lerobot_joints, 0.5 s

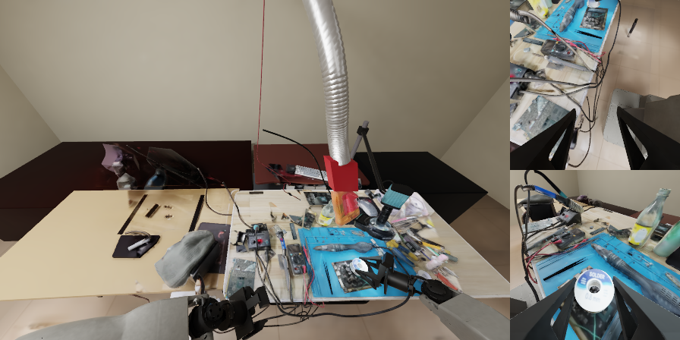R joints 24 -58 9 93 -38 12 36, 442 -373 87, 60 70 -39, 76 -65 1, 56. L joints 35 62 -88 -126 40 27 -2, 302 38 123, 22 -66 -72, -95 -31 -1, 63. Torso joints -219. Base. Camera 152 63 814, 78 -2 -63, -2 -100 1
{"right_j1.pos": 24.0, "right_j2.pos": -57.8, "right_j3.pos": 8.8, "right_j4.pos": 92.8, "right_j5.pos": -38.0, "right_j6.pos": 11.8, "right_j7.pos": 35.6, "right_grip.pos": 63, "left_j1.pos": 35.2, "left_j2.pos": 61.6, "left_j3.pos": -87.9, "left_j4.pos": -126.3, "left_j5.pos": 40.1, "left_j6.pos": 26.5, "left_j7.pos": -1.7, "left_grip.pos": 70, "t1.pos": -218.6, "forward.pos": 0.0, "left.pos": 0.0, "turn_left.pos": 0.0}

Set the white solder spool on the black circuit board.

{"right_j1.pos": 24.8, "right_j2.pos": -57.5, "right_j3.pos": 9.3, "right_j4.pos": 88.8, "right_j5.pos": -38.1, "right_j6.pos": 15.3, "right_j7.pos": 37.3, "right_grip.pos": 17, "left_j1.pos": 35.2, "left_j2.pos": 61.6, "left_j3.pos": -87.9, "left_j4.pos": -126.3, "left_j5.pos": 40.1, "left_j6.pos": 26.5, "left_j7.pos": -1.7, "left_grip.pos": 72, "t1.pos": -218.6, "forward.pos": 0.0, "left.pos": 0.0, "turn_left.pos": 0.0}
